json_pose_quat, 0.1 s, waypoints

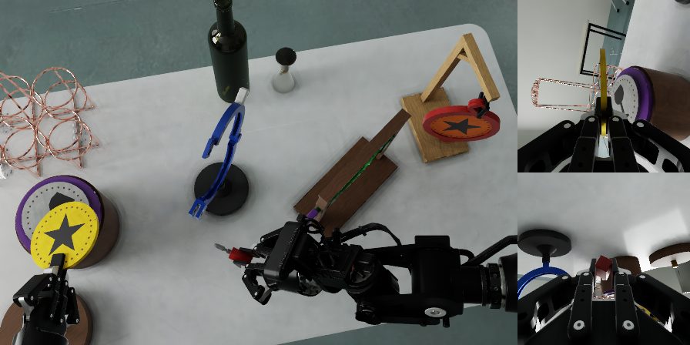R 326 42 112, 32 64 -70, -83 54 12, 21. L 348 329 200, 95 -15 -26, -29 -23 -93, 7. Camera 202 34 1011, 29 -4 -96, -14 -99 0
{"right": {"position": [0.326, 0.042, 0.112], "rotation": [0.309, -0.418, 0.822, 0.231], "gripper": 0.021}, "left": {"position": [0.348, 0.329, 0.200], "rotation": [0.327, -0.593, 0.527, -0.514], "gripper": 0.007}}

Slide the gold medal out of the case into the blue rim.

{"right": {"position": [0.326, 0.043, 0.113], "rotation": [0.307, -0.418, 0.824, 0.231], "gripper": 0.000}, "left": {"position": [0.365, 0.298, 0.235], "rotation": [0.196, -0.645, 0.521, -0.524], "gripper": 0.000}}
